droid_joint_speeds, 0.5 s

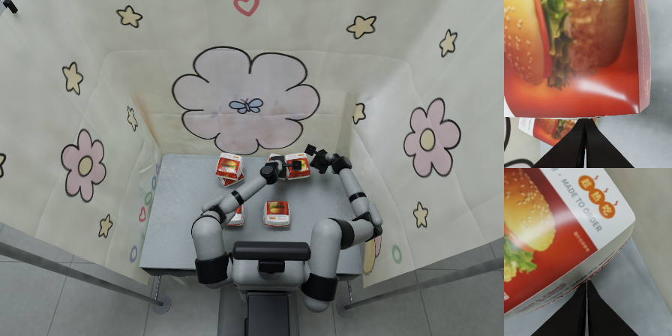R joints -28 42 -24 -85 0 27 -59, 560 -241 123, 27 44 -86, 90 -44 6, 1. L joints -27 4 -48 -89 -43 45 -59, 530 -95 118, 31 -33 -89, -95 -2 -32, 0. Camera -169 44 1326, 51 1 -86, 2 -100 0

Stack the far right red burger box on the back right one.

[-0.02, -0.35, 0.03, 0.05, -0.14, 0.29, 0.12, 0.99, 0.00, 0.20, 0.26, 0.04, 0.10, -0.40, 0.00, 0.98]
